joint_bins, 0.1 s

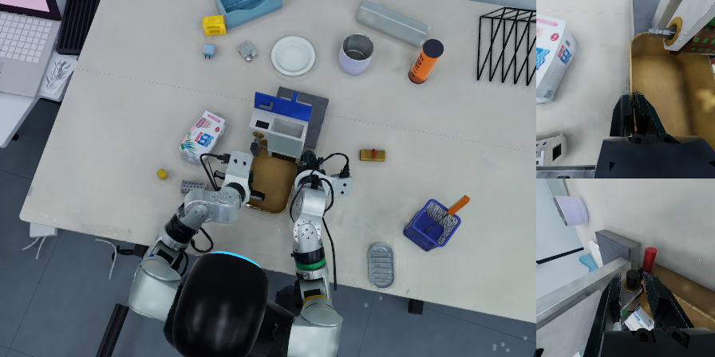R joints -32 0 16 -11 95 -22 -73, 365 -48 75, 73 18 -66, -68 1 -74, 28. L joints -26 17 -14 -21 -74 61 67, 315 74 34, 70 -6 -71, -1 -100 8, 3. Camera -1 -63 1130, 27 8 -96, 26 -96 0

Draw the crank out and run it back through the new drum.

128 128 127 128 127 129 128 54 128 128 128 128 128 128 128 3
